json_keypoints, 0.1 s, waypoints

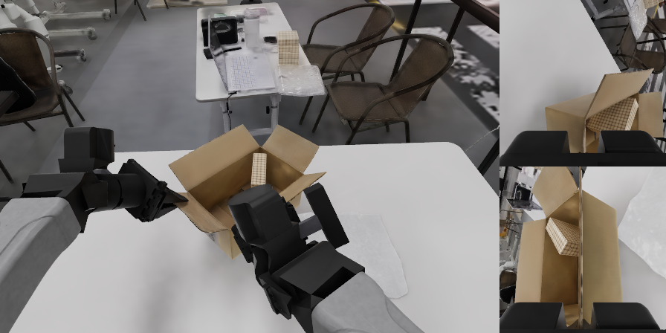R 473 63 193, 82 9 -57, -48 -45 -75, 2. L 531 186 194, 66 -33 -67, 47 -51 72, 4. Camera 157 23 655, 72 6 -70, 5 -100 -3
{"right": {"points": [375.5, 52.4, 262.1, 478.6, 67.8, 201.6, 468.1, 58.0, 185.2]}, "left": {"points": [451.4, 226.2, 274.7, 536.6, 179.9, 203.1, 525.4, 192.2, 185.9]}}

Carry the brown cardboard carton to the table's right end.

{"right": {"points": [389.2, -9.2, 252.8, 490.2, 14.5, 191.6, 481.3, 4.9, 176.5]}, "left": {"points": [453.1, 174.6, 270.7, 538.9, 134.6, 196.4, 528.8, 144.3, 182.1]}}
